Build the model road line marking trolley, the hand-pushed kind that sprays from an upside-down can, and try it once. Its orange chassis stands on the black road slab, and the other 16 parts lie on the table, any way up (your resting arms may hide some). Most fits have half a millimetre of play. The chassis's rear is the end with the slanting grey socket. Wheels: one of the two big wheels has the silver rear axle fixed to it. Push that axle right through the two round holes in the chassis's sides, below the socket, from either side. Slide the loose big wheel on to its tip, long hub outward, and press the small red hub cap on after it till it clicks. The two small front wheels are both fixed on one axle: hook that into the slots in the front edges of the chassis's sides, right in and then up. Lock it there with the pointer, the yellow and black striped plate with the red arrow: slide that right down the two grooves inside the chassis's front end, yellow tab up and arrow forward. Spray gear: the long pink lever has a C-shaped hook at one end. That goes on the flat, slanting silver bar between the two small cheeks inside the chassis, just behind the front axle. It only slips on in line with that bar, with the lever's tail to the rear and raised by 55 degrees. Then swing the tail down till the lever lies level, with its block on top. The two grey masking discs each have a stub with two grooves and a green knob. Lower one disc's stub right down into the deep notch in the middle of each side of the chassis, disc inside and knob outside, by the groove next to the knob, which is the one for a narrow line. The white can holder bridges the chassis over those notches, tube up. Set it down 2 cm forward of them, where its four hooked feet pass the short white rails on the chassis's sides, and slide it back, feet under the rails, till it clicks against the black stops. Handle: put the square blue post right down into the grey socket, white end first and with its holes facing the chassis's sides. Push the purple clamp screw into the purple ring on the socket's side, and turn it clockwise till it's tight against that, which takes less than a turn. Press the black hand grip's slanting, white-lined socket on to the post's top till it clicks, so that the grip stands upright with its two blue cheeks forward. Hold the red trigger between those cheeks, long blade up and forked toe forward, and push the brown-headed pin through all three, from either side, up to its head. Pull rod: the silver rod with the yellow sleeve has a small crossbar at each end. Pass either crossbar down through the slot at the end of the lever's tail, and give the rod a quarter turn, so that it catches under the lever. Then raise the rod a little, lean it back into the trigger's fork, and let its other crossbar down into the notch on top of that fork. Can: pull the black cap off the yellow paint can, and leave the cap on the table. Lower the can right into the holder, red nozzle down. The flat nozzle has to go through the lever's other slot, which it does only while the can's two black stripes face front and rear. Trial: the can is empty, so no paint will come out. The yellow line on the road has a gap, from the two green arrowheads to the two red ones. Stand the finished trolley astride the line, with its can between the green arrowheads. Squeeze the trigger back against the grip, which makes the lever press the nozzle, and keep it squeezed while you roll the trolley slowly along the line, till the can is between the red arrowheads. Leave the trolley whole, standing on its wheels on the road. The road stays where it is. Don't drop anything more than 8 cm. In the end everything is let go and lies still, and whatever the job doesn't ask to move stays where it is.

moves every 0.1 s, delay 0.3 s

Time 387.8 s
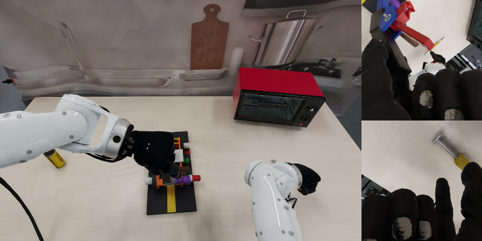C547 R592665325498596526400500492024e546622229 L488613309501600504600499507017e384554268

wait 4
R509493501504501500500
R517486501509501501500
R528479499513501501500
R533476497515500500500e504500483
R523481500516500500500e493499485
R509491503517501502500
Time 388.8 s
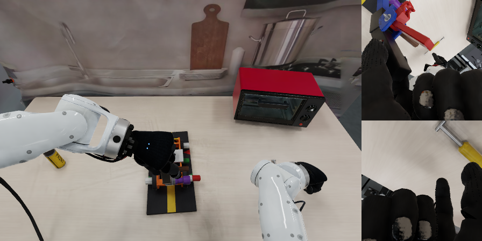C547 R596661326496594535400499493024e547622227 L488613309501600504600499507017e384554268

R490505502514501502500
R482513497511501500500
R477517497508499501500e471496490
R481514497505499501500e475496494
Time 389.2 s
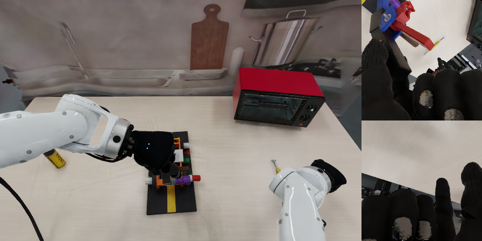C547 R603654328496580559400501493024e544622221 L488613309501600504600499507017e384554268

R490508497502501502500
R495509497502501501500
R496510499503500500500
R495513498
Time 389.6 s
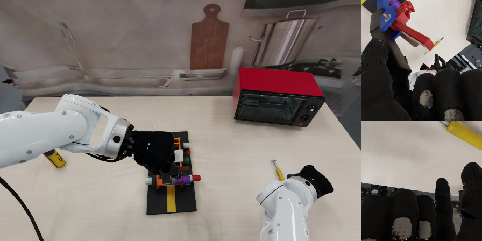C547 R596658327495575566400500492024e537621218 L488613309501600504600499507017e384554268

R496511498501500501500
R496509498
R496509498502500501500
R496509498
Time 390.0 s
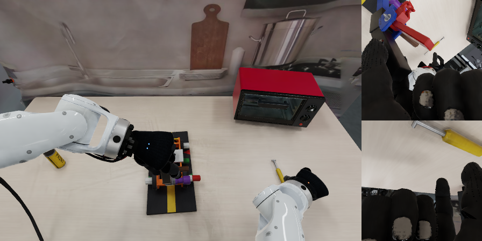C547 R594661328495572569400501492024e535620217 L488613309501600504600499507017e384554268

R496509497
R498506498
R499504499e505501497
R499502499e505501497
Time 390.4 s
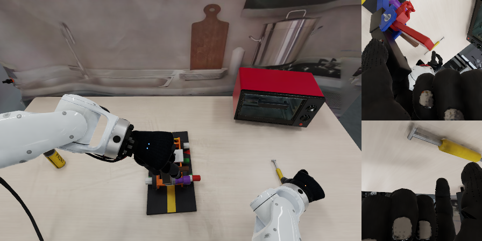C547 R593664327495570571400500492024e534620217 L488613309501600504600499507017e384554268

hold
R499502499
hold
hold
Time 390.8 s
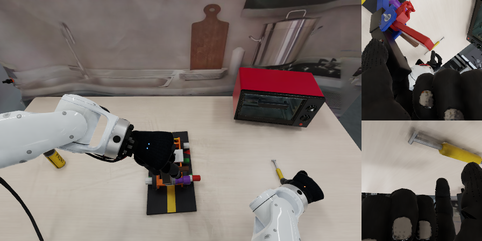C547 R592665327495570571400500493024e534620217 L488613309501600504600499507017e384554268

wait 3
R500508500501500500500
R500514501
R500515500500501500500
R500511500
R500509500
R501506500
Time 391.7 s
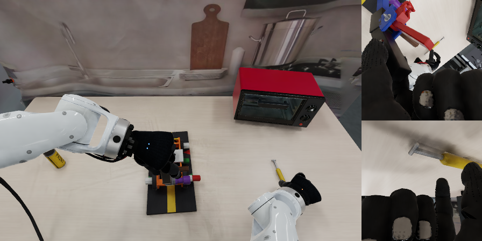C547 R592669327495570571400500493024e534620217 L488613309501600504600499507017e384554268

R500505501
R500506501e506501502
R500507500e506501501
R500504501499500500489
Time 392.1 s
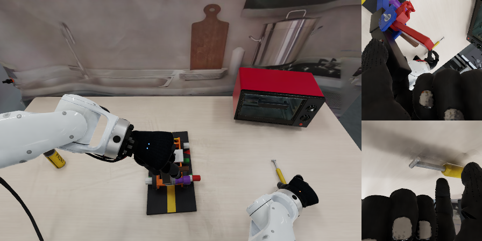C547 R592672327495570571400500493024e534620218 L488613309501600504600499507017e384554268

R499502500499500500489
hold
hold
R502501499
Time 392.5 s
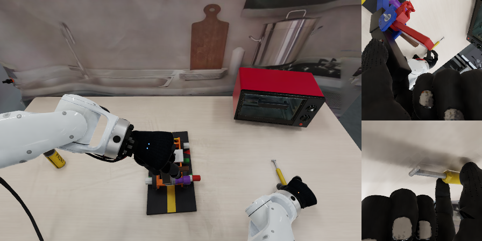C547 R592674327495570571400500493016e536621219 L488613309501600504600499507017e384554268

hold
R501500499
R501498499
R501498499500501500485
R500498500501500500485
R500499501501500500493
R499499501500500500493
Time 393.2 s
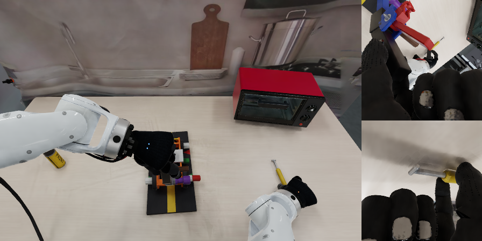C547 R592673327495570571400500493014e536621219 L488613309501600504600499507017e384554268

R499499501500500500493
hold
hold
hold
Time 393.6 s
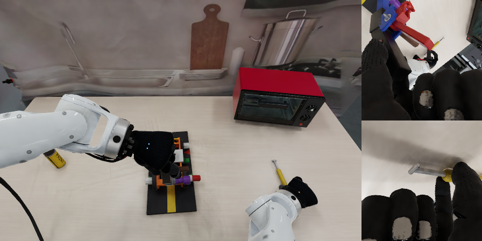C547 R592673327496570571400500494011e536621219 L488613309501600504600499507017e384554268

hold
L500500500500500500521
L500500500500500500521
L500500500500500500512
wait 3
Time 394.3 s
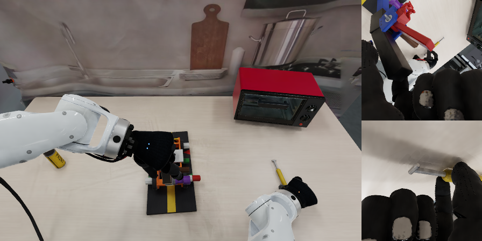C547 R592673327496570571400500494011e536621219 L488613309501600504600499508030e383554268

hold
R497489501501498501493 L501497497
R495477502502497502493 L501494494
R487473505504493503493 L501492493
R478476507506490505493 L501492494
R478482506505490506493 L501493495
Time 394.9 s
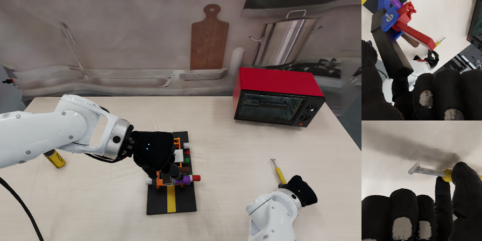C547 R591670328493570571400498492011e536620217 L488613308501600504600499508031e383554268

R478482505505490506493e511499485 L499489493499499499500
R476480507506490506493e513499485 L497484490498497497500
R476482507505490505493 L496484491498497497500
R472479508506488506493 L489478493495494494494
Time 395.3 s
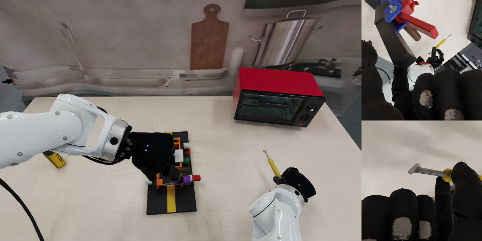C547 R582660331476562575403491477011e537620211 L487609305501600502600499509031e381553265

R467474510508486508493 L481470495492490491494
R464472511509485508493 L476467496491488490500
R464472511509485508493 L477467495491489490500
R464473511508485509493 L477468496492489490500
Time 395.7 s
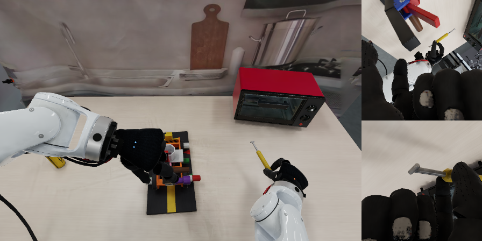C547 R571652335460553575409485462011e540619208 L484602302508600496598493516029e378551258

R465472511508485509493 L477468496492489490500
R465472512508485508493 L476468499491488490500
R464471513509485508493 L476468503491488490500
R463471513509485508493 L476471511491489490500
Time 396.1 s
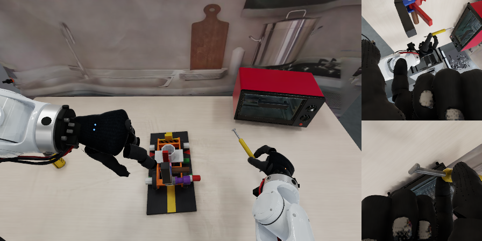C547 R555641340438536569422480441011e542619207 L474589300525596484592482535028e372548243

R464472513509485508493e511504514 L476473518491488490500
R468477512507486508493e511504515 L480480524493489491500
R472480510506488506493 L485486526494490493500
R477483509505491505493 L489490523494492494500
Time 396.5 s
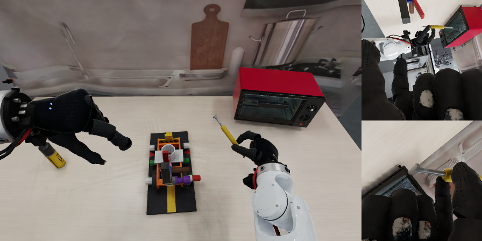C547 R540628345420518557440480423011e544620210 L464577302542587476581475553028e370547231

R476483509505490506493 L492494525494493494500
R474482509506489506493 L494497528493492493500
R477484509506490505493 L496500526493492493500
R476484509505490506493 L497502526493492493500
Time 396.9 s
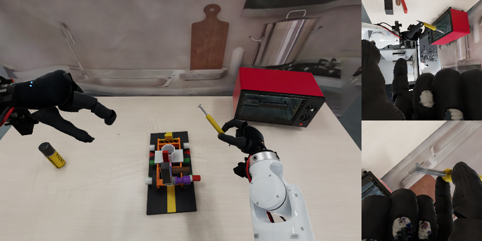C547 R528619349410505544456482412011e546622217 L458571311555580474570473566028e370547231

R474482510505489506493 L499503528493492493500
R476483509505490505493 L499503526494492494500
R476483509506491506493 L502504526493492493500
R474482509506490506493 L504505528492492493500
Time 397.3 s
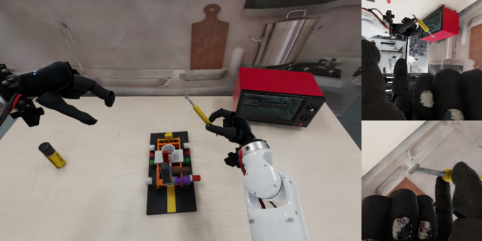C547 R518612352405494530471487405011e546622224 L457570322566571474559473576028e370548236

R475483509505490506493 L505506525493493494500
R477483510505490506493 L508508526493492493500e505511517
R475483510505490506493 L513510530492490491500e506514520
R482489507504493504493 L511507521494493493500
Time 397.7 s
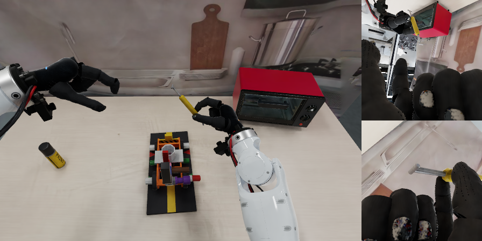C547 R506603356402482513488495401011e545622234 L458572335576560476546476586028e372549244

R492497503501497501493 L514508518494493494500
R500502501 L520510523492490492500
L518510515494494494500
L518512512493494494500
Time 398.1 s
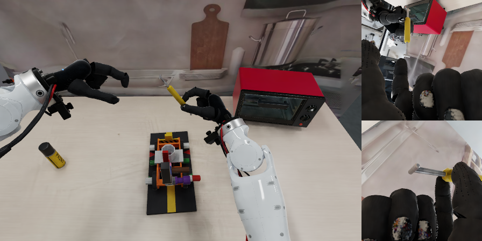C547 R499598359403476502498500400011e544621241 L462575345585549481532481593028e374553250

L523514517492490491500
L521513510494494494500
L520511508494496495500
L518509512494493493500
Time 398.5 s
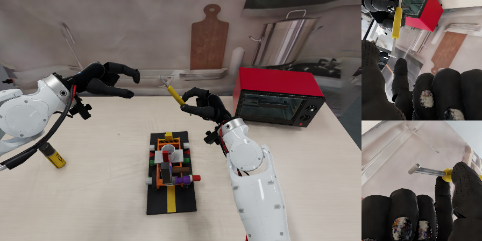C547 R499598359403476502498499400011e544621241 L468578351591539487520487597028e376556256

L519510510494494494500
L513508506496496496500
L512505504497497497500
L511504504497497498500
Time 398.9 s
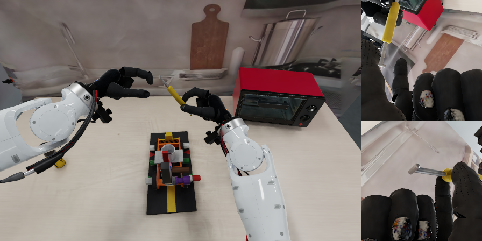C547 R499598359403476502498499400011e544621241 L476583356595530492510494599028e380560262

L511502503498498498500
L510501502
L509502501499499498500
L507502502
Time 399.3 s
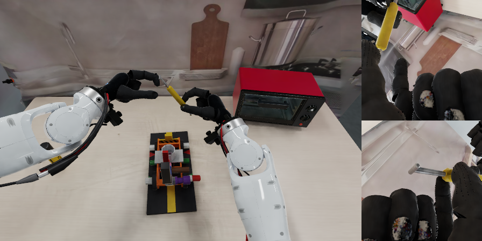C547 R499598359403476502498499400011e544621241 L480585358596526495505498600028e382562265

L507503502499498498500
L507502503
L505501501
L502500501
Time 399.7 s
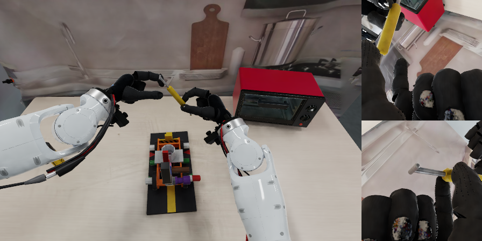C547 R499598359403476502498499400011e544621241 L484586358597524497504499600028e384563266

hold
hold
hold
hold
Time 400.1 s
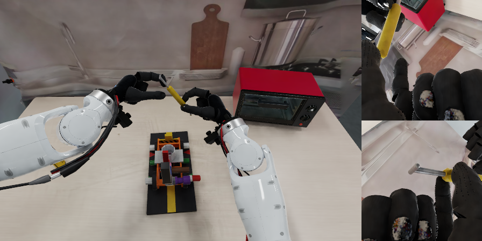C547 R499598359403476502498499400011e544621241 L485587359597523497503500600028e385564268

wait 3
L507501500499499500500
L512502499
L515502497
L508501498
L506502499
L506503499
L507503499
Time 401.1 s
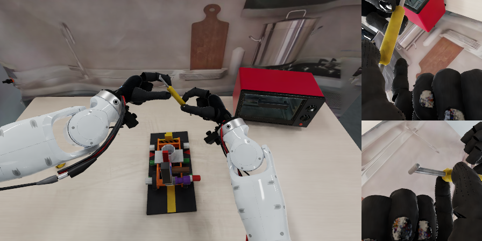C547 R499598359403476502498499400011e544621241 L489587359597523498502501600028e387565270

L507503499
L507503499
L507503499
L504503499
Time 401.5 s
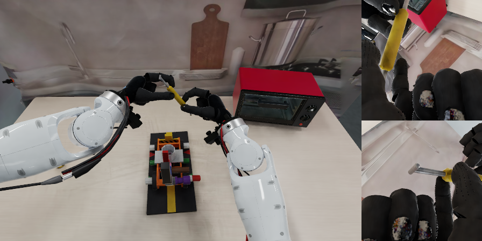C547 R499598359403476502498499400011e544621241 L492588359597522498502501600028e388566271

L502502499499500500473
L500502499499500500473
L500501499500500500493
L501501499500500500493
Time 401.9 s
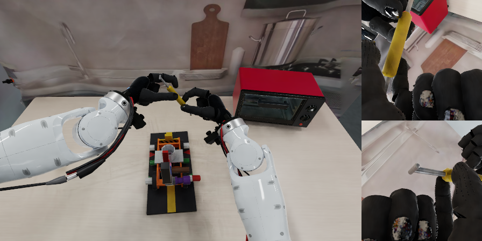C547 R500598359403476502498499400011e544621241 L493588359597522498501501600010e389567272

L501501499500500500493
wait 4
R499500500500500500520
R499499500500500500520
R500499500500500500511
hold
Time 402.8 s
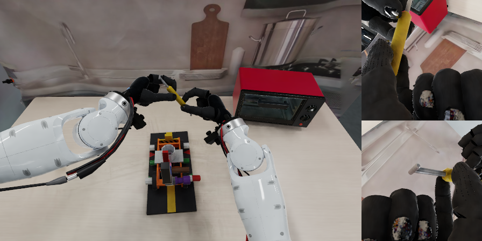C547 R500598359403476502498499400011e545621241 L493588359597522499501501600010e389567272

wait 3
R504501500
R508502500
R512504500
R512505500
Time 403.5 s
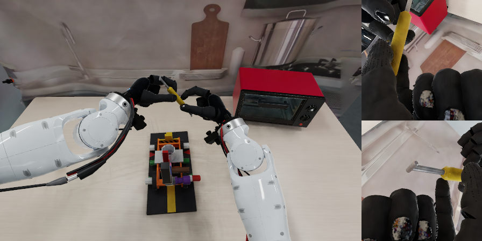C547 R500598359403476502498499400024e545621241 L494589358597522498501501600010e389567272

R513507495500500498500 L498509494501503503493
R515508490500499497500 L496519488502505506493
R508508478501499495505 L493528484502504509493
R501507468502498493505 L494532481502503510493
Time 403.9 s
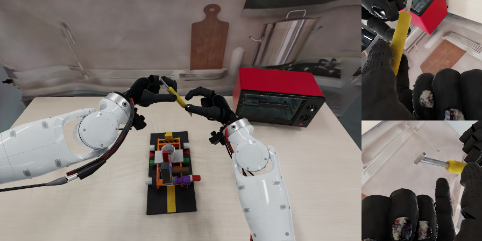C547 R504599358403477502498499400024e547621240 L494589358597523498502501600010e389567271

R496507469501498493500 L496529482501503508493
R495507469501498493500 L495528483500501508493
R494507465501497492500 L494530481500500510493
R494508463501497491500 L495532479500499511493
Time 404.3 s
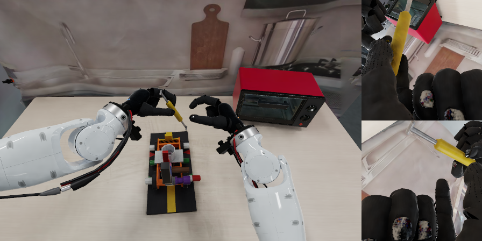C547 R506601349401484500500501400027e550622232 L492598352593535493509497600010e387566269

R494507464501498494500 L495531480499497511493
R493507463500498496500 L496530480499496511493
R494507464500499497500e509494466 L496529480499496511493
R494506465e508492465 L497527482498495511493
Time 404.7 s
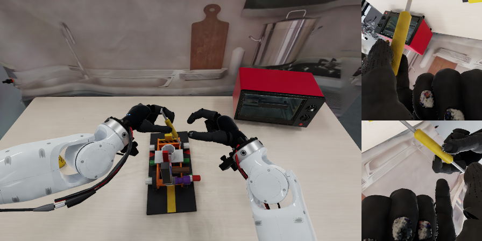C547 R504604336400494497503503400027e553622221 L490610345587548494508497600010e385567267

R493507468 L497524486498495509493e501510496
R493506472 L499519488499496507493e502510497
R495505478 L500515490499496505493
R496503486 L501509493499498503493
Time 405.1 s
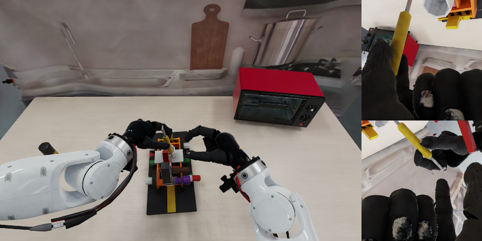C547 R502606322400498496504503400027e555620208 L488621338578562500501499600010e385568266

R494502491 L501511495499499502493
R493501492 L500512497499499502493
R493501492 L500513497499499502493
R494501493 L499511498499499502493
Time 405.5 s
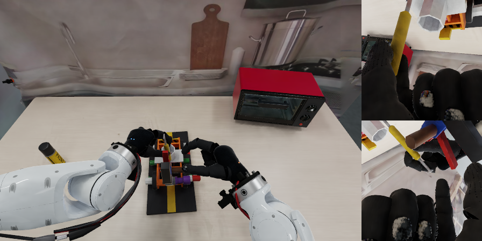C547 R500608315400498496504503400027e555617200 L488626336574567503497499600010e386571265

R494501494 L499510498499499502493
R494501495 L499510498500498502493
R495500495 L499510498
R495500495 L499509498
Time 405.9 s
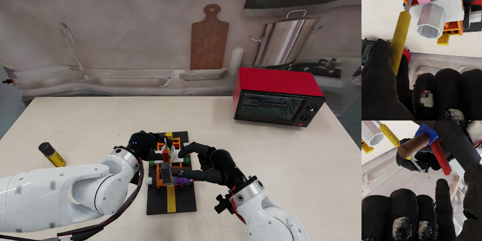C547 R498608312400498496504503400027e554616197 L488629335572569503495500600010e387572266

R497500496 L499506499
R498500498 L500504498
L500503498
L500502499
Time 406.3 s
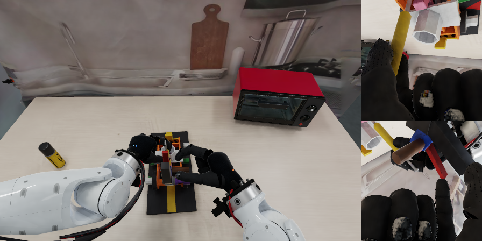C547 R496608311400498496504503400027e553616196 L488632335571570505494500600010e388573266

L500502499
L500502499
hold
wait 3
R493501500
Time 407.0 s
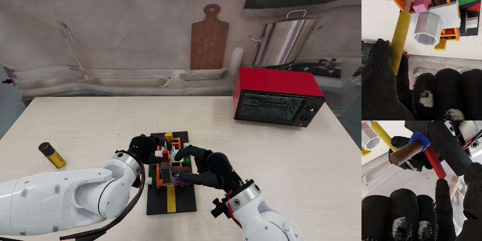C547 R496608310400498495504503400027e553615196 L488632334571570505494500600010e388573266

R488501499
R487501499
R493500500
R494500500
R494500501
R493500501
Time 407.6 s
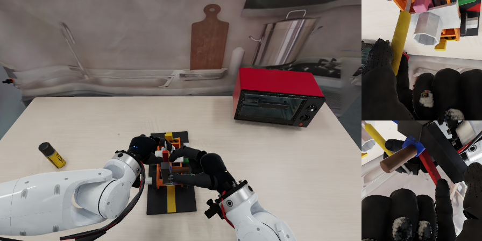C547 R492608310400498495505503400027e551615196 L488633334571570505494500600010e388574266

R494500501
R493500500
R493500500
R496500500
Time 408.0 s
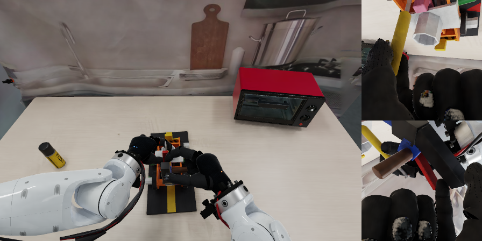C547 R489608310400498495505503400027e550616196 L488633334571570505494500600010e388574266

R499500501500500500471
R500500501500500499471
R500501501500500499488
R500501501500500500488
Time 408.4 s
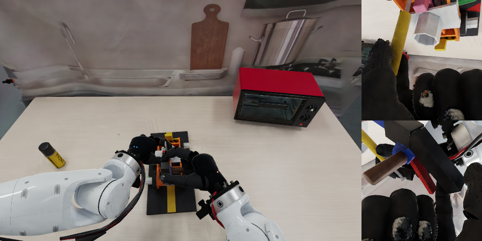C547 R487608310400498495505503400022e549616196 L488633334571570505494500600010e388574266

R500501501499500500488
hold
hold
hold
